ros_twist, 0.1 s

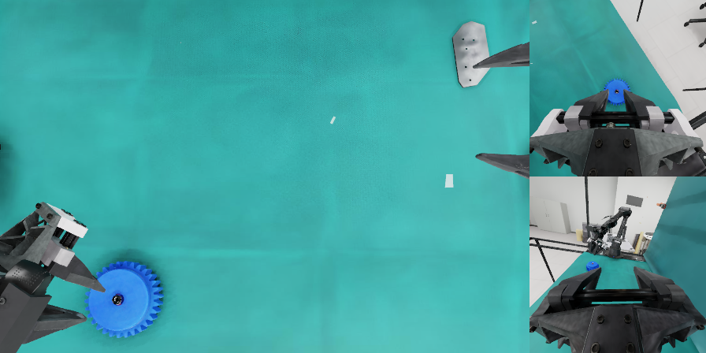R 0 -182 298, 0 100 -3, 98 1 18, 70. L -162 198 140, -29 -53 -80, -86 50 -3, 30. Camera -133 2 686, 20 1 -98, 0 -100 -1

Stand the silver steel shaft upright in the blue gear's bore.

finished: true
